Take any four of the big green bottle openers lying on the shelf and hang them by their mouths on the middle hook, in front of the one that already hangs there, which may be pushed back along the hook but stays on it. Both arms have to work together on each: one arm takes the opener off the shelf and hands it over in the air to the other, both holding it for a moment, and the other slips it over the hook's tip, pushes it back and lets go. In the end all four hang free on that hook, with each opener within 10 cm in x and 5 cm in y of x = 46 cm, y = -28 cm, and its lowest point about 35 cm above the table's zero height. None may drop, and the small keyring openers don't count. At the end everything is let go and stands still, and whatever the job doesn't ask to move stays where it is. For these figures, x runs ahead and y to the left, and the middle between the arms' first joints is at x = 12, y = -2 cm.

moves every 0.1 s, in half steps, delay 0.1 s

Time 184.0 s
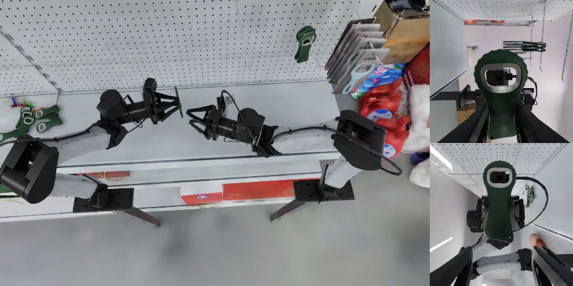C566 R477671347405501533501600499061 L470671359597498523498400502030

R481502521494498498500
R485512517494498496500
R487514521494500494500
R491516519494502494500
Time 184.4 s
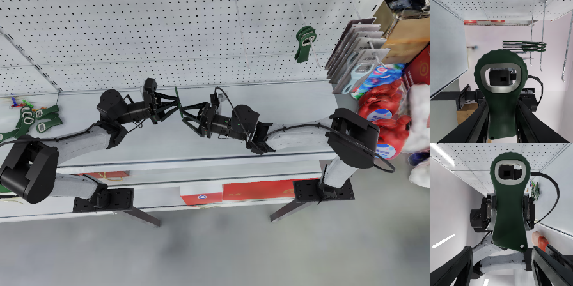C566 R472669347404500530499600499061 L470671359597498523498400502030

R493516520494502494500
R491514519494502494500
R489514519496502496500
R495516520496502496500
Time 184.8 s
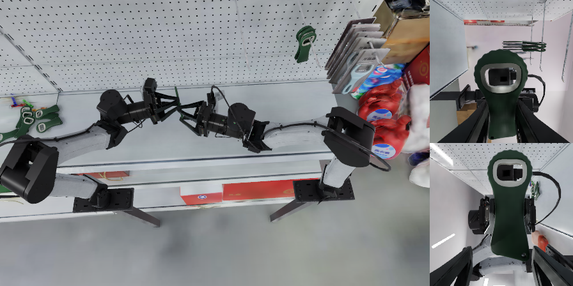C566 R470669348404500529500600499061 L470671359597498523498400502030

R501516516496504496500
R505512516496504496500
R505508516496504496500
R505510516496504496500
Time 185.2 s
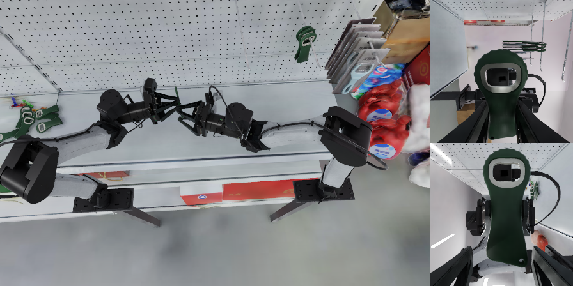C566 R469670349404501529500600498061 L470671359597498523498400502030

R505510516496504496500
R505510512
R503508508
R502504504
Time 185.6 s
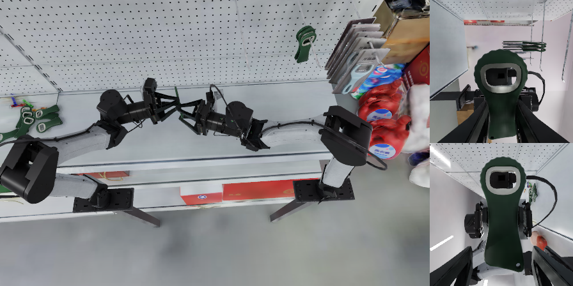C566 R469670350405502530502600497061 L470671359597498523498400501030

hold
hold
hold
hold
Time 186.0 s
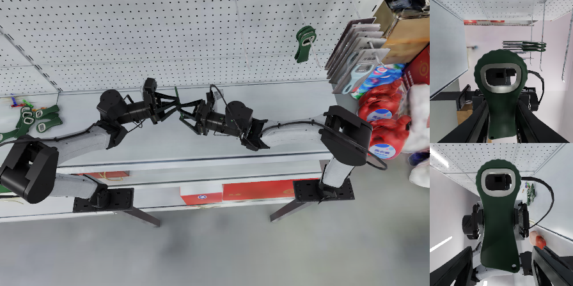C566 R470671350405504530503600496061 L470671359597498523498400501030

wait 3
R500498500500500502460
R500498500500500502460
R500498500500500502460
R500500500500500500465
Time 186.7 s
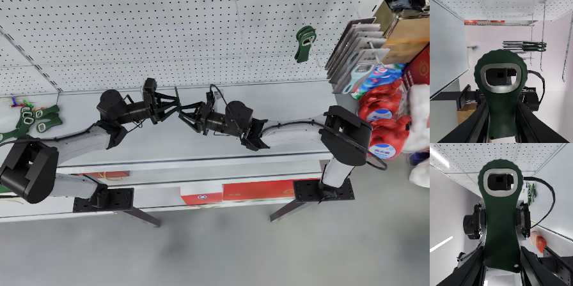C566 R470671350405503530502600497036 L470671359597499523498400501030

R500500498500500500465
R500500500500500500465
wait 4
L500500500500502498524
L500500500500500500524
L500500502500500500521
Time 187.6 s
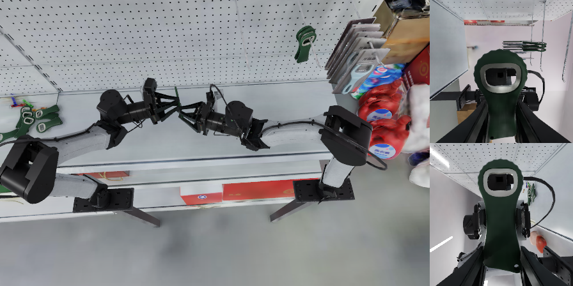C566 R470671350405503530502600496036 L470670359597498523498400501041

L500506502
L500506502
L500506502
R508500500 L488506499
R514500503502500500490 L476506499
R532500502508504497490 L452510505494494504500
R550500501514508495490 L427516515490486507500
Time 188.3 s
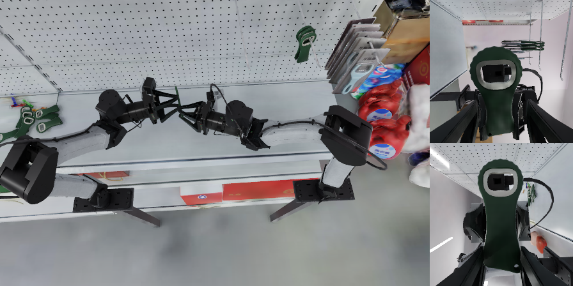C566 R470671351405503531502600496036 L469670359597497524497400500052

R544494495514506497490 L441518512488490507500
R546478495520508497490 L447526521483486511500
R550474497526512498490 L446538531479484515500
R554482497528514494490 L439540540479478517500
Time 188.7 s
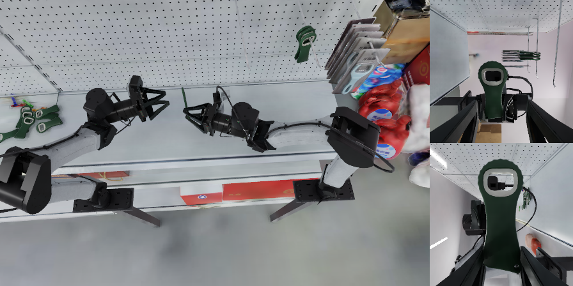C566 R475673351406505533506600501036 L459670362595500532499400503052

R556482497530516494490 L433534544479476517500
R556480495533518492490 L433528546481476517500
R556482495533518492490 L431524546483476517500
R556478495533518492490 L427526544483476517500
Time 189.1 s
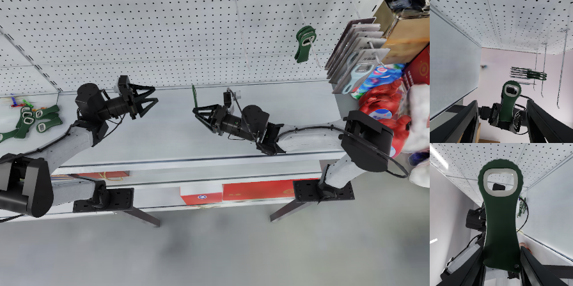C566 R483672351409505540511599512036 L448675370589511544505401514052

R555480491533518492490 L425530541481474517500
R553482489533516492490 L423530541481474517500
R553484487533516490490 L419532539481474517500
R553482489533516490490 L418534537479474519500
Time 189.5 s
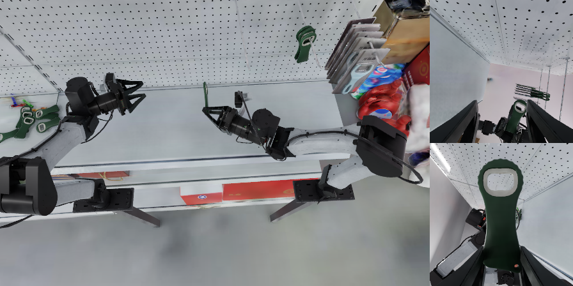C566 R491670351412503548517596524036 L437678377581520555509403523052

R555478487535516492490 L414540537477474519500
R555478487533516490490 L414544533475474518500
R555480489533518490490 L412546529475474518500
R553480489533518490490 L410546526475474518500
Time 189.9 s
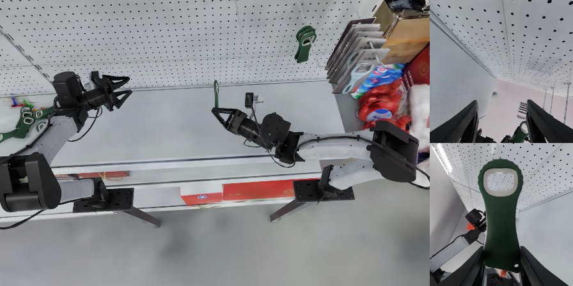C566 R499668350416500555523590536036 L423681383571531564512406532052

R539488490525514492490 L437536516479482515500
R539490490525512492490 L435536514479484515500
R543486491525514492490 L429538512479482515500
R551484489529514492490 L411540516477478517500
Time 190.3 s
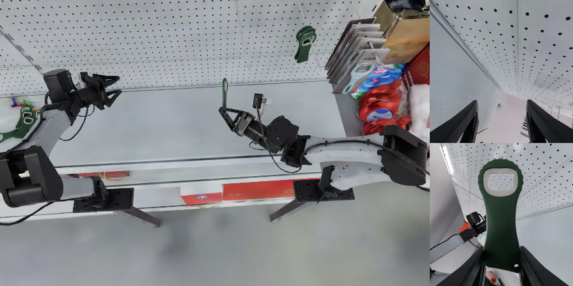C566 R504666350420497560530585544036 L412684386561541568514410541052

R541484489522512493490 L431534512481482513500
R541484491524512494490 L433536508479484513500
R541486489525512492490 L428536504477482513500
R549486487527514490490 L411540507475478514500
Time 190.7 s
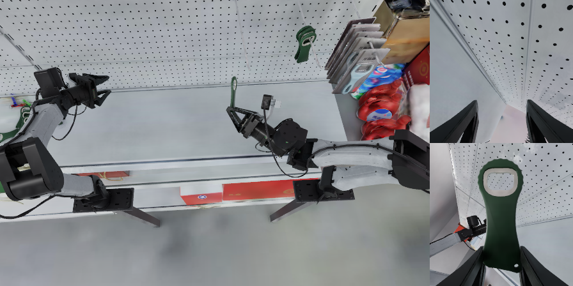C566 R510663350424493564536578551036 L401688389552549570515414549052

R541486489522512493490 L428534504479482513500
R541484491523512491490 L430536500477484513500
R541488491525512490490 L426538495475484512500
R547488489527514488490 L410540496473480514500
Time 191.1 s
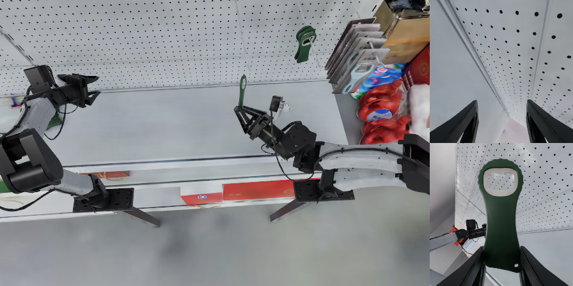C566 R516660349427489568541571556036 L390691391542557570514419557052

R539492488521512491490 L428534494477484513500
R539490488521512491490 L431538490475484510500
R541490489523512489490 L427538487475482510500
R547488489525514488490 L411542486471480512500
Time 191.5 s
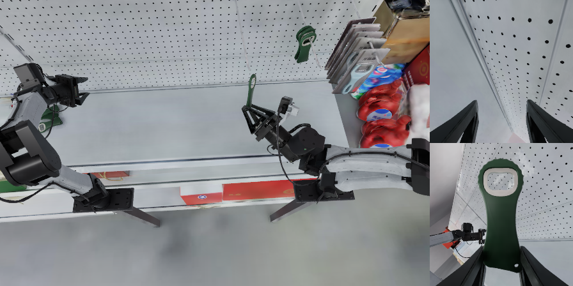C566 R522658348431484571548564561036 L378695392531565569513425565052

R537490490521512489490 L429536486475484510500
R537490490521512489490 L429536482475484510500
R539492490523512487490 L427538477473484510500
R545490489525514486490 L411542476469480512500
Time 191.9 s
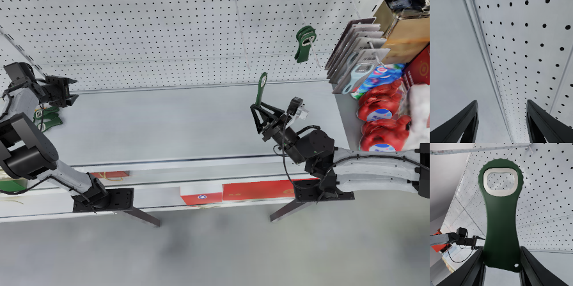C566 R528655348435479573554556563036 L366698391521572566510431572052

R535492488521510489490 L429538478473484508500
R535492490521510489490 L432538474473484508500
R535496490521512485490 L428540467471484508500
R543492489525514486490 L414542467467480510500
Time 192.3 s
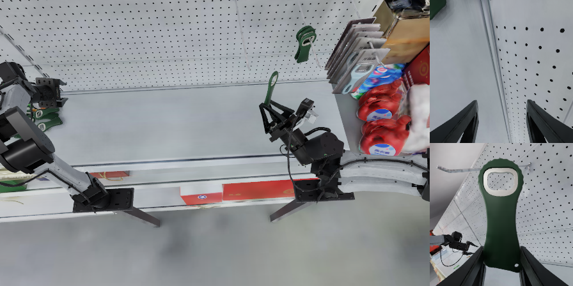C566 R534651347439473575559547565036 L355701390511579561507438579052

R535494490519512487490 L430536470472484506500
R533496492519512485490 L434538464472484506500
R533496492521512483490 L432540460470484506500
R537496492523514481490 L419542455465482508500
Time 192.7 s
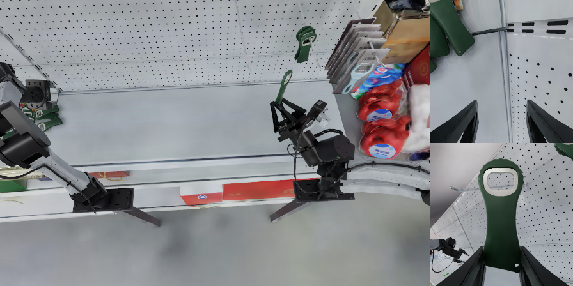C566 R541646346444466575564539566036 L343704388502584554502446584052

R526506494517512481490 L434538460470486504500
R526506496517512481490 L437540454470484504500
R528506496519514479490 L437540450468484504500
R536502496521516477490 L423542445464482506500
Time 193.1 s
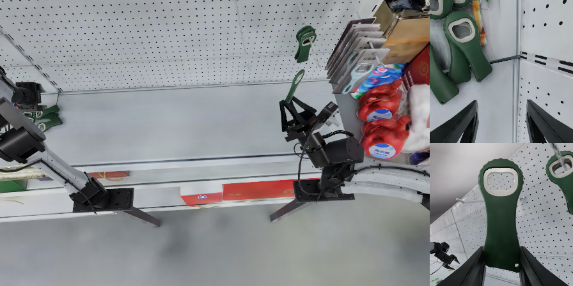C566 R546642344447460575569531566036 L332707385494589546497454589052

R524504496517510479490 L439538452468484504500
R518506495517510479490 L439540446468484502500
R514506497517510477490 L440540440466484502500
R520502495519510477490 L426542435462482502500
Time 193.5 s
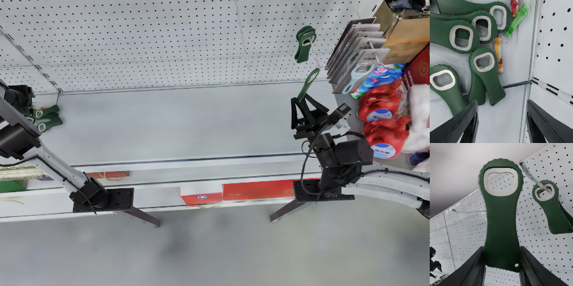C566 R553639344452455575575523562036 L321710381487592536491463592052

R514504495515508479490 L444538440466484502500
R512504499513508481490 L448540437464484500500
R504506502511508479490 L448540433462484500500
R510500505513510481490 L434542428460482500500
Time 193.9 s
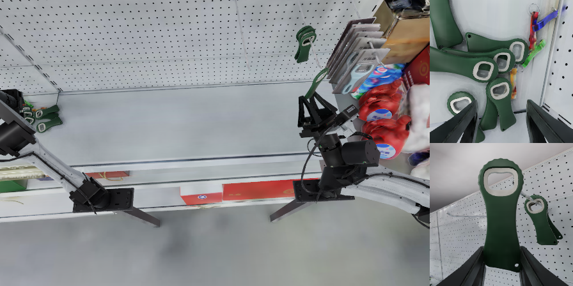C566 R557637345455452575580514558036 L310713377481595525484472595052

R508498500511506485490 L448538433466484498500
R504496502507504486490 L458538427464484496500
R500498504505504488490 L468534432466486496500
R498498506503504490490 L468532438468488496500
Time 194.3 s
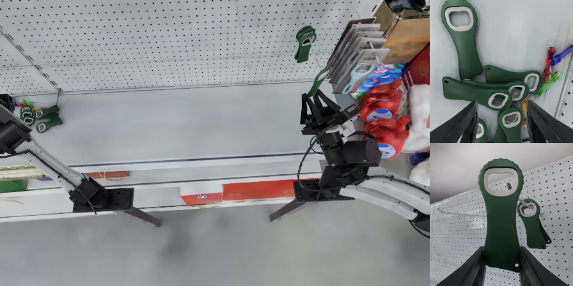C566 R560636346457451576585507553036 L300716371477596514477481595052

R498498506502502492490 L472534438468488494500
R496500506500502492490 L478532440470488494500
R494500506500502492490 L485530447474490492500
R492502503500500492490 L493528451476492493500
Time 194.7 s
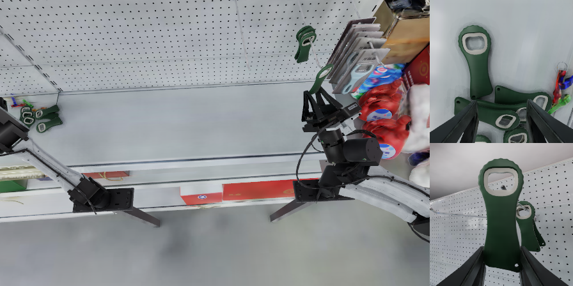C566 R561636348459451577587505550036 L293718367474597505472487595052

R492504505500500492490 L495526454478492493500
R494502504500500494490 L495526456478492493500
R494500504500500494490 L495526456478492493500
R494500502 L495526456478492493500
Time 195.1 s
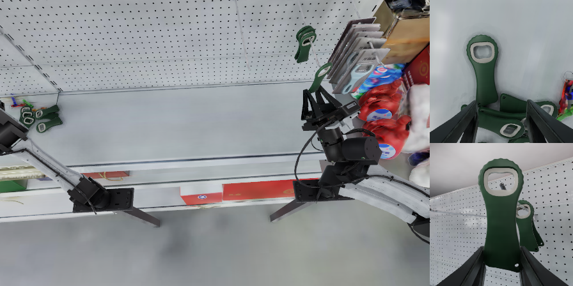C566 R561636349459452578587504548036 L291719365474596501470491595052

R494500502 L499526458478492493500
R494500500 L502524460481494491500
R492500500 L506524464483496491500
R494500498 L508522466485496491500
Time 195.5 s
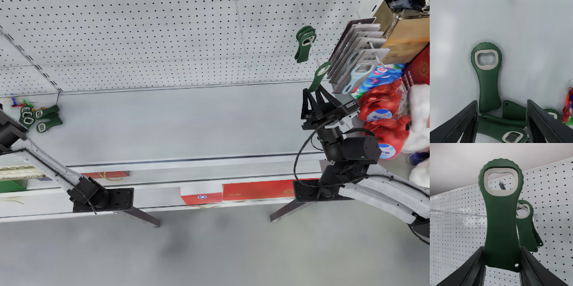C566 R561636349460452578588504548036 L289719363473596498469493595052

R494500498 L510522467485496491500
R494500498 L510522469485496491500
R496500500 L510522469485496491500
L508520472486496493500
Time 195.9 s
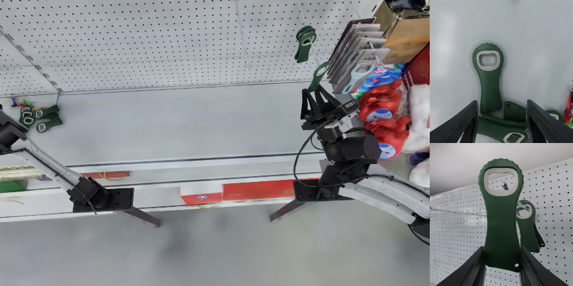C566 R560636349458453577587502549036 L289720362474596497469495595052

L507514478490498493500
L505506488
hold
hold
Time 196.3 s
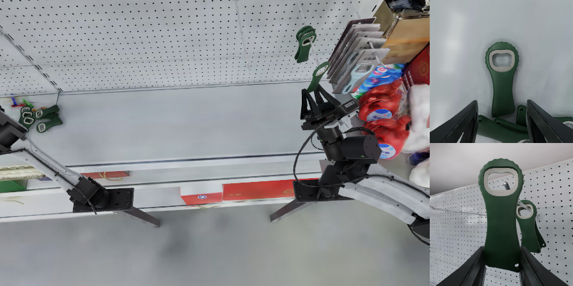C566 R560636349458453577587502549036 L290722359477597491468501595052

L498498504
L500500504
hold
hold
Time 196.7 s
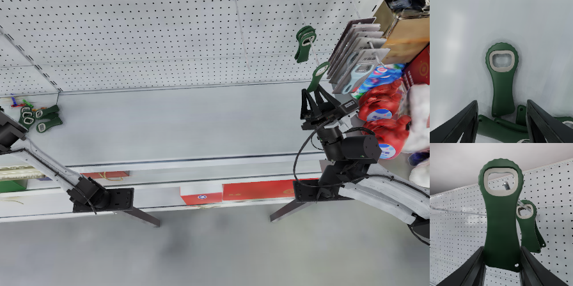C566 R560636349458453577587502549036 L290722359477597491467501595052

hold
R500500504498504500490 L498512502
R501498508498506498490 L494522500
R503498514498508498490 L490540499500498500500
R507496518498510498490 L486556497
R507504522496512496490 L486560493
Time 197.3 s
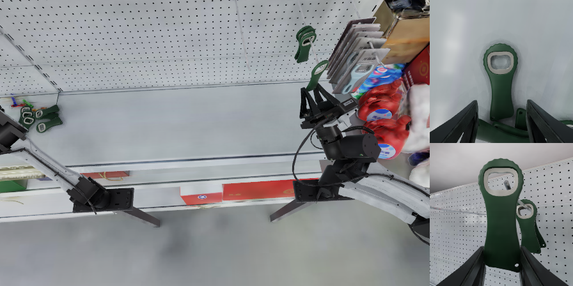C566 R560636350458454578588501547036 L289724359477597491467501595052

R505508522496512494490 L487556491
R504512530496512494490 L488538493
R504514538496514494490 L490524497
R501508552502512500490 L496514500
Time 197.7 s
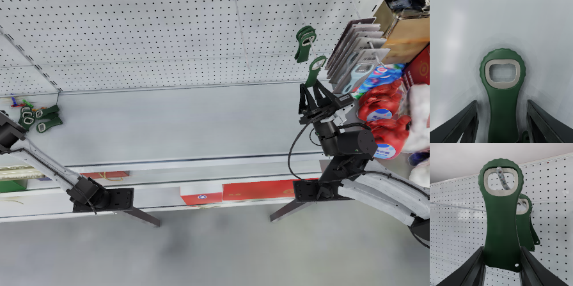C566 R560638355462458582591499541036 L288731358478597490466501594052

R495500554508506506490 L500512498
R495488542511500511490 L502512496
R496486530513496513490 L502512496
R497486522513496513490 L502510496
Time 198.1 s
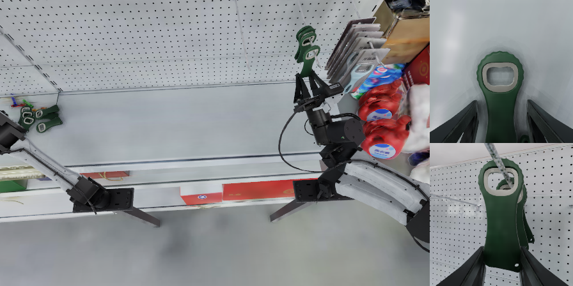C566 R560640365467459585594497535036 L287732359477597491466500594052

R497488520513496513490 L502510496
R497488514511496511490 L502510496
R500488508509496509490 L502510496
R502490506507498508490 L502510496
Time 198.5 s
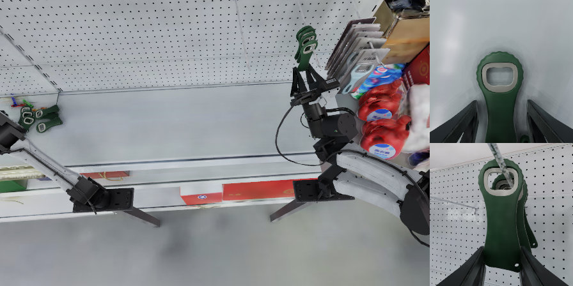C566 R558640370468455584594498535036 L287732359477597491466500594052

R500494508506498506490 L502510496
R501494510508500506490 L502510496
R501494512508500506490 L502510496
R502496506506500504490 L502510496
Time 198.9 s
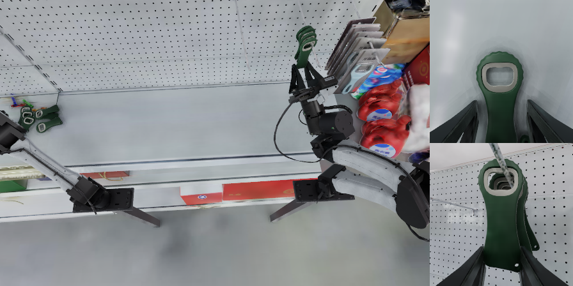C566 R558641373469453583594499535036 L287732359477597491466501594052

R502496500504498504490 L502510496500500498460
R502496496 L502510496500500498460
R502496496 L504508500502500498466
R502496494 L506508500502500498471
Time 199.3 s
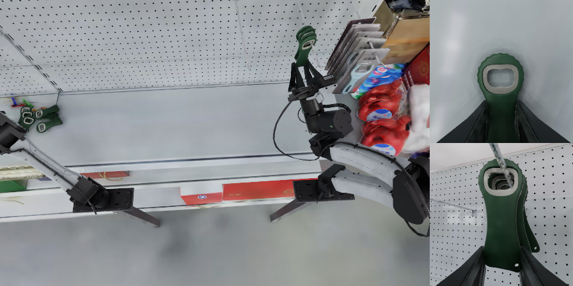C566 R558641374469452582594499535036 L287732358476597490466501594030

R502496494 L504508500502500498471
R502496496 L504508500500500496471
R502496496 L506510500
R502498496 L504508500
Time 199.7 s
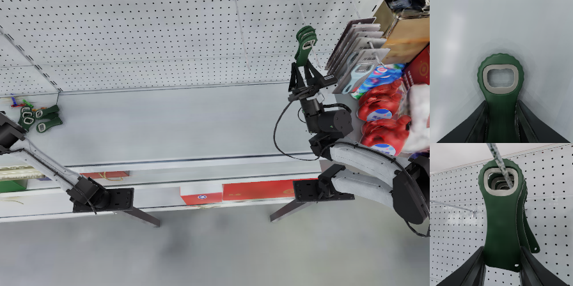C566 R558640374469452582594499535036 L287732358476597491466501594030

L504508500
L504508500
L504508500
L504508502
L502508502
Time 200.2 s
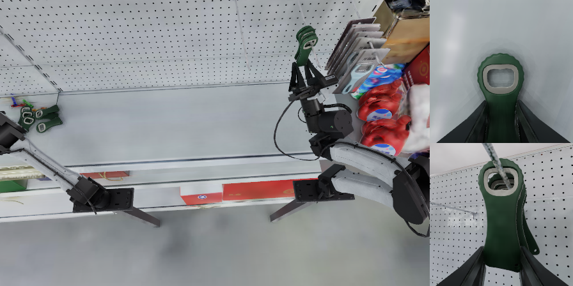C566 R558640373469451581594500535036 L287732358476597491466501594030

L502508502
R500506500 L502508500
R498506500 L504508500
R498504500 L504508500
